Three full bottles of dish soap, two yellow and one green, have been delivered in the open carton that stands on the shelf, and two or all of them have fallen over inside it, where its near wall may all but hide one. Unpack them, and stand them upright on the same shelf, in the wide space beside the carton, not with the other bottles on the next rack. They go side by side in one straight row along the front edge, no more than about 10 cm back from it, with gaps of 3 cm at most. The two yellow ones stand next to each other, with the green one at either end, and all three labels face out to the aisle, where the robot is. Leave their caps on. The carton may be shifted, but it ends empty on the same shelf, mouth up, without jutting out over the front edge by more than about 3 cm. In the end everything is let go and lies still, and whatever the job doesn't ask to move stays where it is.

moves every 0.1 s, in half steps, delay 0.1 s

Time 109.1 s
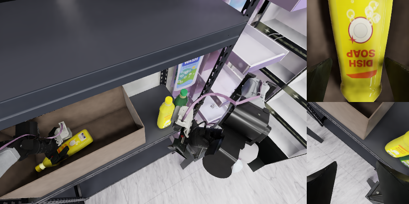C557 R514621296423553534539497592064 L386688301535587536565505424086

L510520506
L509516505
L510514503
L509514505
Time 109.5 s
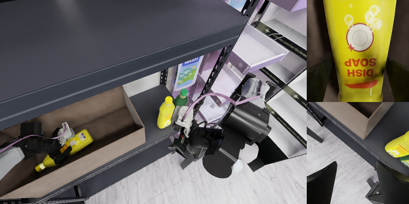C557 R514621296423553534539497592064 L387691302535587536565505424086

L509516505
L508512502
L506506501
L504502500
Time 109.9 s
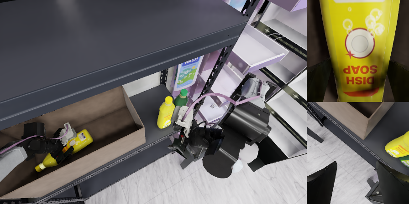C557 R514621296423553534539497592064 L387693302534587536565505425086

L504500500
L504500500
L504500500
L504500500
L504500500
L504500500
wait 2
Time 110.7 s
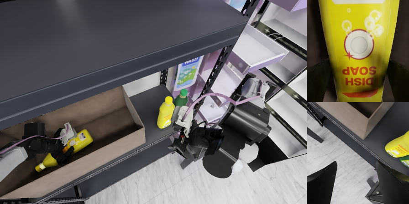C557 R514621296423553534539497592064 L388694302535587536566505425086

hold
hold
L499500502500500500460
L499500502500502500460
